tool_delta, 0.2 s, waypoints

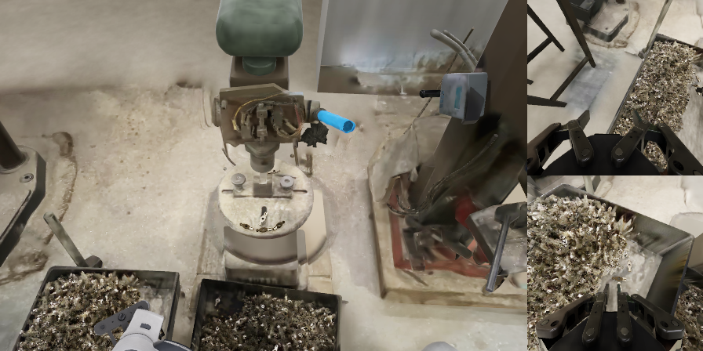R -321 1035 332, -24 87 44, 87 -1 50, 18. L -628 886 85, -17 89 42, 91 -2 42, 88. Camera 1259, 0 76 65, 100 0 0

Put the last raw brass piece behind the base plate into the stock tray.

R501497495501499501501
